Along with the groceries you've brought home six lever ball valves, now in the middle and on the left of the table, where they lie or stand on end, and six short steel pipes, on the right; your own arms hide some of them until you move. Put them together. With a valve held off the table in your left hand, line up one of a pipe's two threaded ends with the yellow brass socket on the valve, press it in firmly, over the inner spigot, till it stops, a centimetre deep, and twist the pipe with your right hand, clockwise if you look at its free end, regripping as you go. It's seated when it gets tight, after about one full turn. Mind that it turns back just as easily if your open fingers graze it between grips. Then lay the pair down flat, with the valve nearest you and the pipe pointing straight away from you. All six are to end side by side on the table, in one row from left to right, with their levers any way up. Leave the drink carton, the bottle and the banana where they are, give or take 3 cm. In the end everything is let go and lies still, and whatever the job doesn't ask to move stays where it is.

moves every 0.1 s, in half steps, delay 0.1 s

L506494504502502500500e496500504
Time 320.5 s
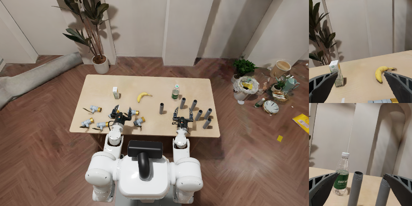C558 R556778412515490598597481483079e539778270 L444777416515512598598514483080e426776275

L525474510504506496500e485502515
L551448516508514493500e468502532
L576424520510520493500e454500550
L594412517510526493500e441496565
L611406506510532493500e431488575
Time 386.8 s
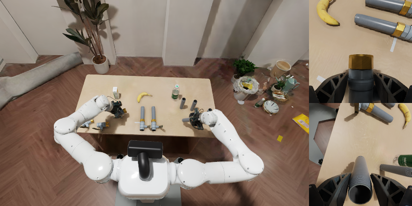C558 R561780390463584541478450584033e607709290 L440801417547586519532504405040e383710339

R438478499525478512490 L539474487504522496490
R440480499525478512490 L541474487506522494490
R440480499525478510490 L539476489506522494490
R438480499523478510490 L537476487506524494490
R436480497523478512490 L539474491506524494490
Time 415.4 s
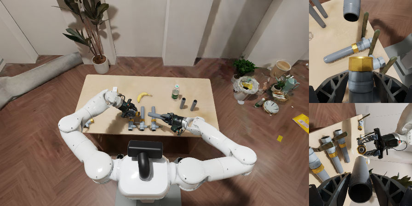C558 R511766388415534540470406515033e605714300 L467785404563577492467517407040e388712343

R481498509 L521482506504502496490
R481498509502500502490 L522482504502504496490
R485498509 L521482506502504496490
R487496509504500502490 L517482507
R486496507 L517482507504502496490
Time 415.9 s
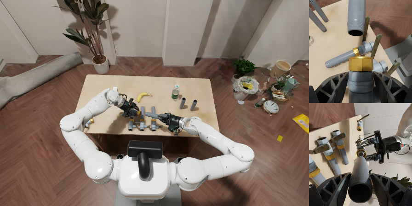C558 R506767389414533540471405514033e604715304 L470784405564576491465517408040e390712345

R486496507 L519482507504502496490
R488496507 L519482507
R494494506 L513484507
R498494506 L510486505
R500494506 L508486505
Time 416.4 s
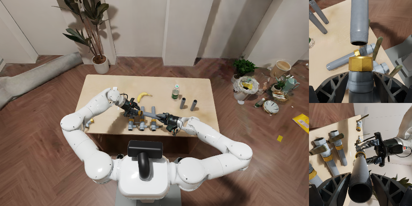C558 R504768390414532540471405514033e604716305 L471783405564576490465518408040e390712345

R500494506 L508486505
R502494506 L508488503
R502492506 L508488503
R500492504 L506490504
R500494504 L504494502
R500496502
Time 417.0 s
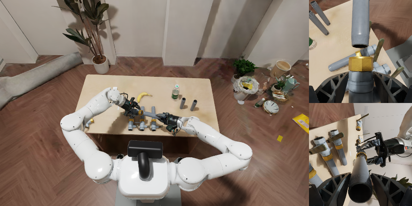C558 R504768390414532540471405513033e603716306 L472781405565575491465519408040e390712345

hold
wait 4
R494504502500498502490
R488506507500494504490
R486512505498494502490
R488510505
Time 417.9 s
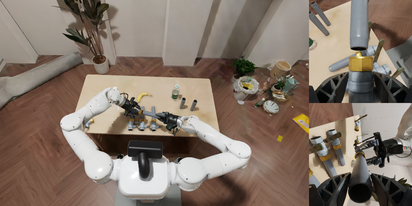C558 R502768392413530539472405512033e603717308 L472781405565575491465520408040e390712345

R490508501
R492506499
R494506500
R494506500
R494506500
